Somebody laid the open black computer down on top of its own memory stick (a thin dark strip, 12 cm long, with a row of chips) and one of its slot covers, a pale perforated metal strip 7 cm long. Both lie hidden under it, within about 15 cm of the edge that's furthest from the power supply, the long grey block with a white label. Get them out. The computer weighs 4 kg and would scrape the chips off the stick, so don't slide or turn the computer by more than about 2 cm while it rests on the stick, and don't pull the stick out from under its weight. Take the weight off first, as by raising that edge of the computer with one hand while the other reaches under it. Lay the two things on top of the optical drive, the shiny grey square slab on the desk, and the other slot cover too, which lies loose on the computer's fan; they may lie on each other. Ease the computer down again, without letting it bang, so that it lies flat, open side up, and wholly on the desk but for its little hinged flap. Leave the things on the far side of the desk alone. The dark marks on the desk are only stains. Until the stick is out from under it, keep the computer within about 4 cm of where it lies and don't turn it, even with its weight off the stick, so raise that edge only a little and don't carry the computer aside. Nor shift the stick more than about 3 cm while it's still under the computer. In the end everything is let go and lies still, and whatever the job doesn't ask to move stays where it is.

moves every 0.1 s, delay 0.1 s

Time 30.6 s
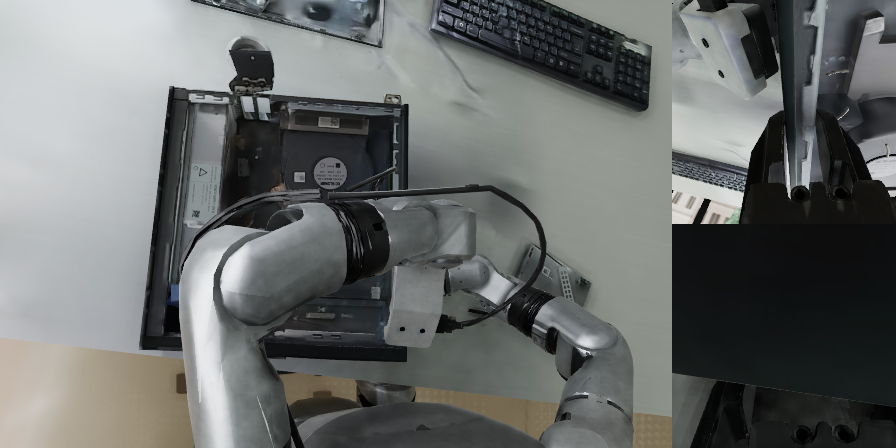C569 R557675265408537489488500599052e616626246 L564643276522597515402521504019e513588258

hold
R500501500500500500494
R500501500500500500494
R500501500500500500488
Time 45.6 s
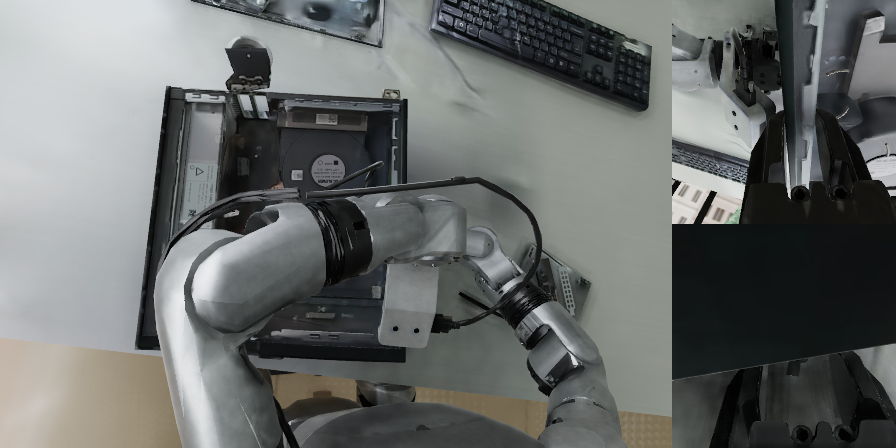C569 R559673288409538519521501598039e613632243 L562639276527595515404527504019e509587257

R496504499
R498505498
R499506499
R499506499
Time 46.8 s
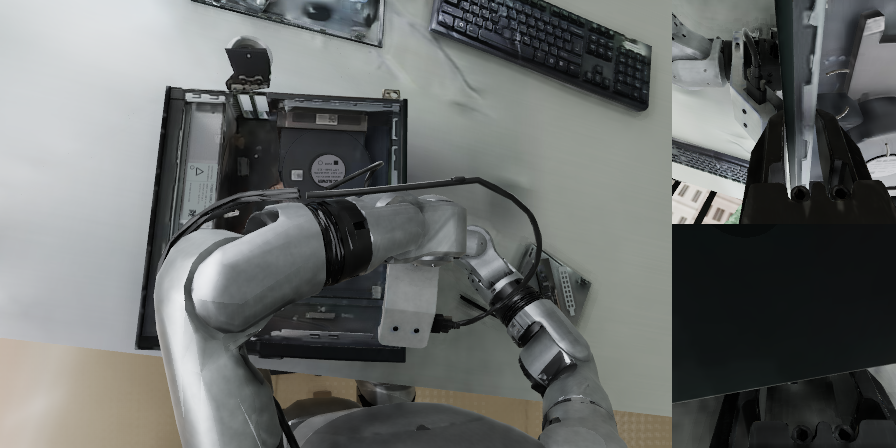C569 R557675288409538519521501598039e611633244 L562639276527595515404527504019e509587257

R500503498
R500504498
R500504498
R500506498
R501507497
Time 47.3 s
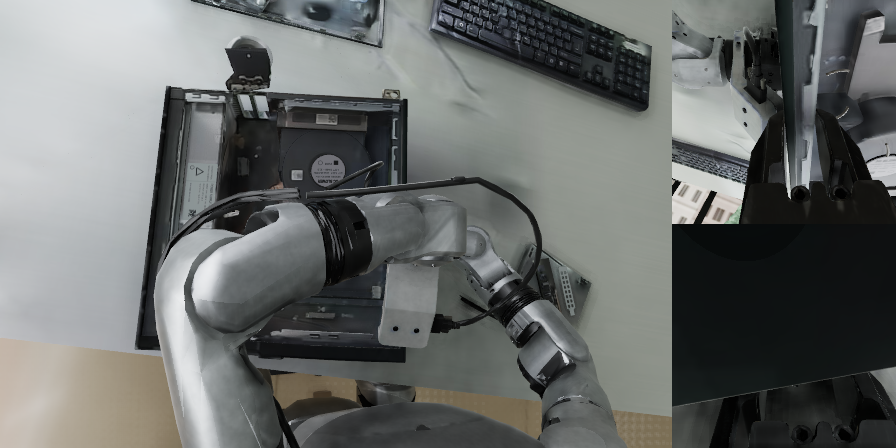C569 R557675288409537520521500598039e611633244 L562639276527595515404526504019e509587257

R500500500500500500500
hold
hold
hold
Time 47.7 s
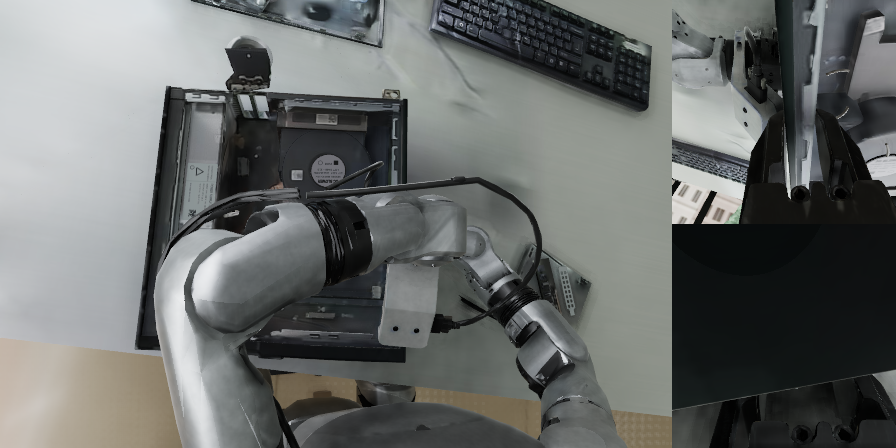C569 R557675288409536520521500598038e611633244 L562639276527595515404526504019e509587257

R500502499
R500503499
R501504499
R501505498
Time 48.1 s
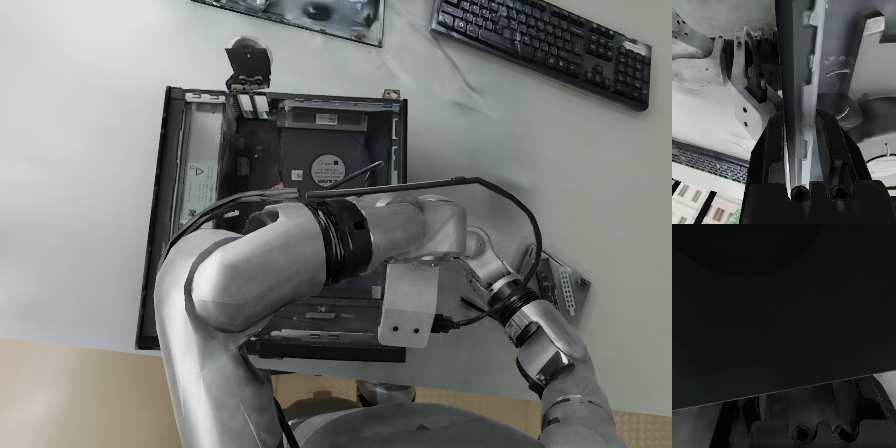C569 R557675288409536520521500598038e611633244 L562639276527595515404526504019e509587257

R501506498
R500500500500500500500
hold
hold
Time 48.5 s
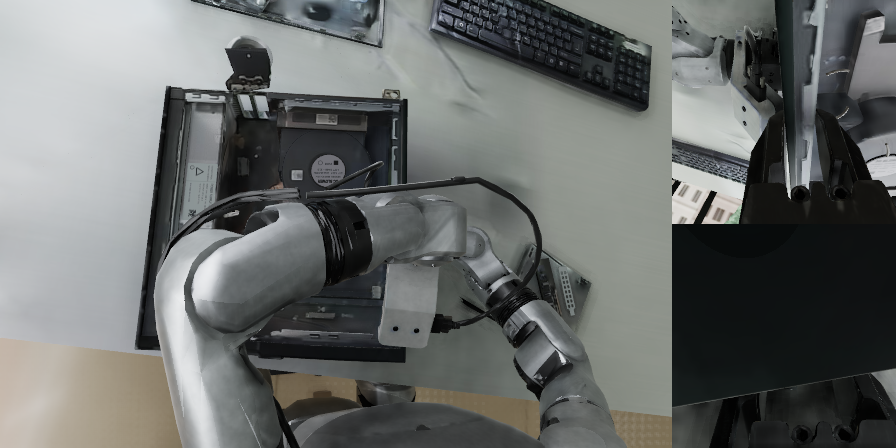C569 R557674289409535520521499598038e610634244 L562639276527595515404526504019e509587257

hold
R500502499
R500503498
R500504498
R500505498499500499500
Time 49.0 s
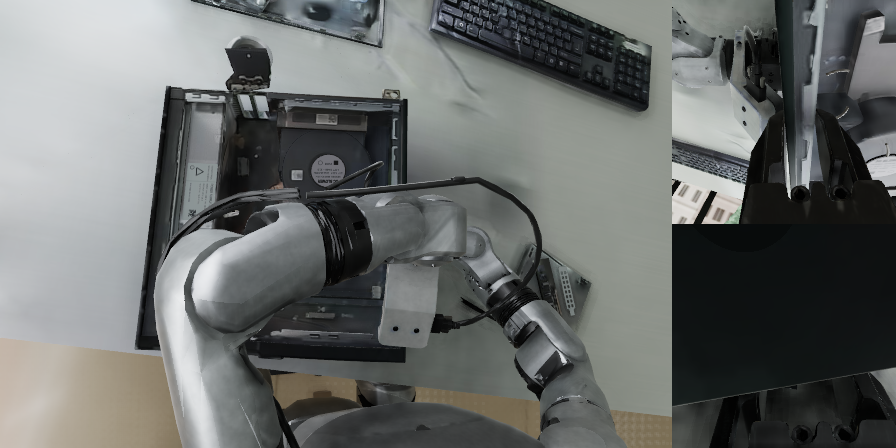C569 R557674289409535520521499598038e610634244 L562639276527595515404526504019e509587257

R501506498
R501507497
R500500500500500500500
hold
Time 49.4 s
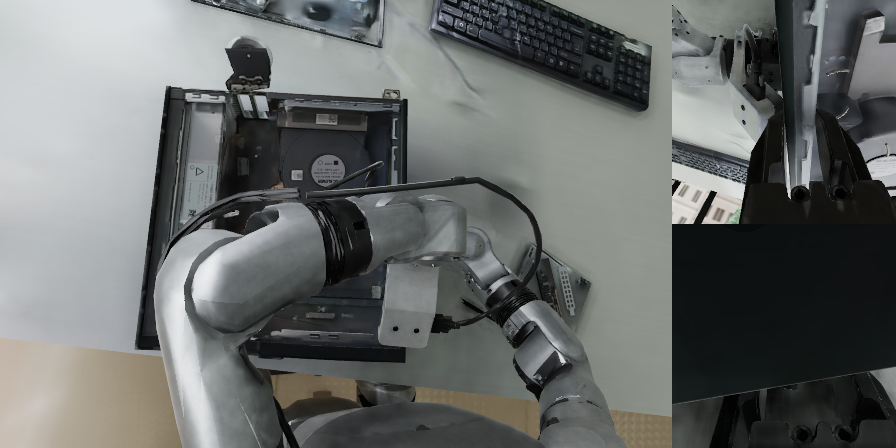C569 R557674289408534520521498598038e610634244 L562639276527595515404526504019e509587257

hold
hold
R500500500500500500494
R500501500500500500494
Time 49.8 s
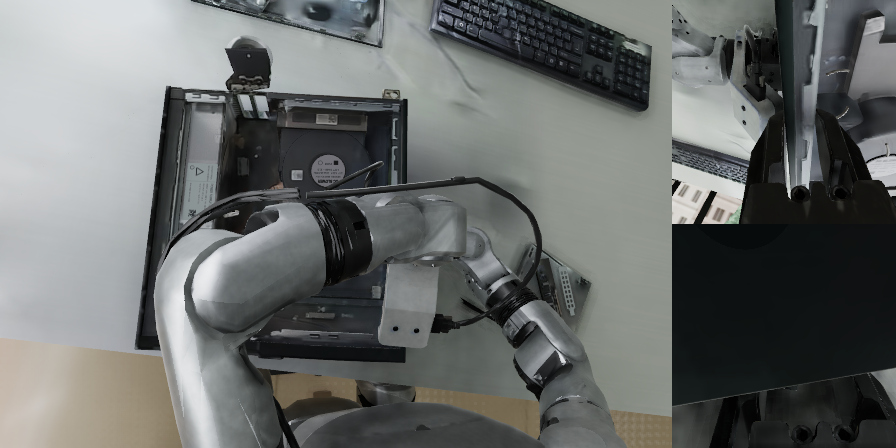C569 R557674289408535520521499598037e610634244 L562639276527595515404526504019e509587257

R500501500500500500488
R500501500500500500488
R500501500500500500488
R500501500500500500488
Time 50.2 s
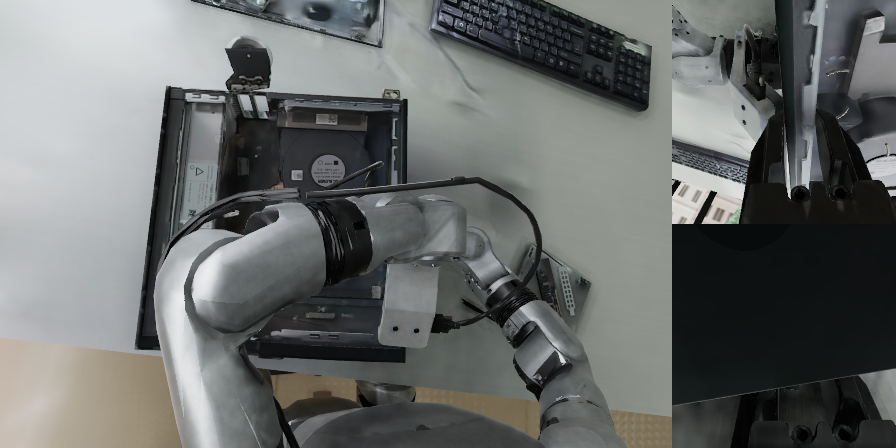C569 R557674288408534520521498598022e610634244 L562639276527595515404526504019e509587257

R500500500500500500489
R501501500500500500491
R500500500500500500493
R501500500500500500495
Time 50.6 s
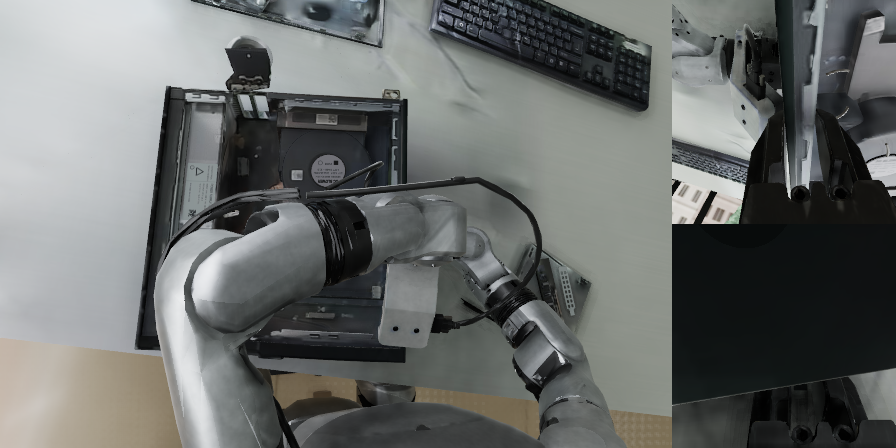C569 R557674289408534520521498598013e610634244 L562639276527595515404526504019e509587257

R500501500499500499495
R500501500499500500504
hold
hold
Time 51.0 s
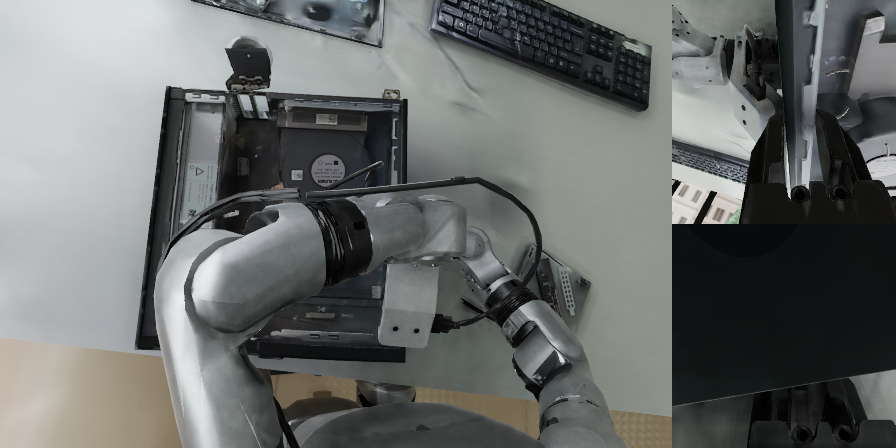C569 R557674289408534520521498598013e610634244 L562639276527595515404526504019e509587257

hold
R503497499
R505493498
R518490495
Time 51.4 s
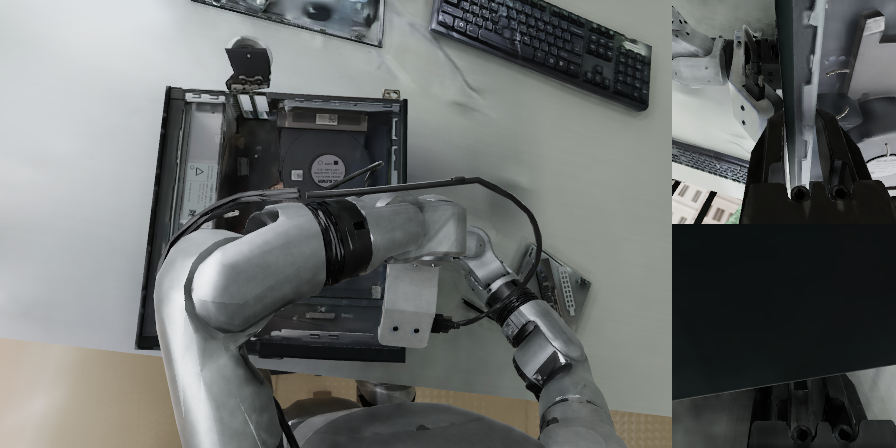C569 R557674288409535520521498598013e611633243 L562639276527595515404526504019e509587257

R528486493499499501500
R523485495
R523484496501500504500
R528484494501501504500
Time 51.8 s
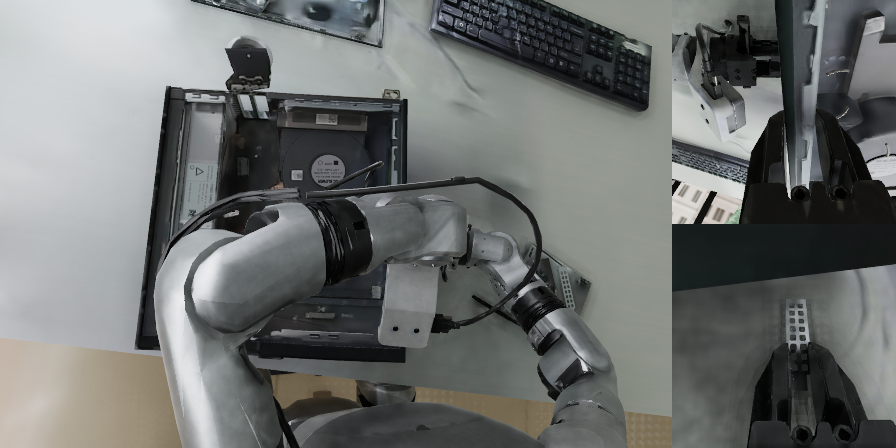C569 R567673286410538519521501598013e617630241 L562639276527595515404526504019e509587257

R528485495502502503500
R527486493503507503504 L500501501
R529488490503513503504 L501501501
R524488493503513503504
